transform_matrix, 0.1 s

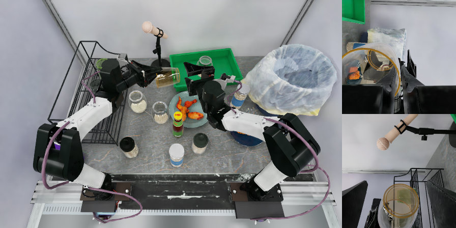R 428 -36 258, 98 21 -1, 0 -6 -100, 87. L 413 85 290, 70 -70 -12, 7 -9 99, 7. Camera -115 15 860, 50 3 -87, 1 -100 -3
right matrix: 0.207 -0.001 0.978 0.428 -0.976 -0.064 0.206 -0.036 0.062 -0.998 -0.015 0.258; gripper: 0.087
left matrix: 0.708 0.074 0.702 0.413 0.706 -0.091 -0.703 0.085 0.012 0.993 -0.117 0.290; gripper: 0.007

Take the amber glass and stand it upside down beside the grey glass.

right matrix: 0.173 -0.002 0.985 0.416 -0.985 -0.012 0.173 -0.039 0.011 -1.000 -0.004 0.268; gripper: 0.088
left matrix: 0.700 0.023 0.714 0.409 0.714 -0.056 -0.698 0.086 0.024 0.998 -0.056 0.308; gripper: 0.000
